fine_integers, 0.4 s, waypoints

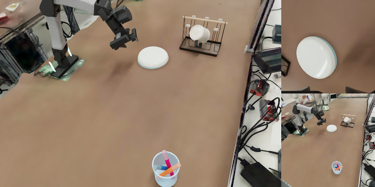R 382 182 137, 36 18 -92, -82 -41 -40, 74. Camera 880 -616 768, -34 57 -75, 90 42 -10
38245,18206,13696,-23636,14585,-3021,7400

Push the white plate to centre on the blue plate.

done
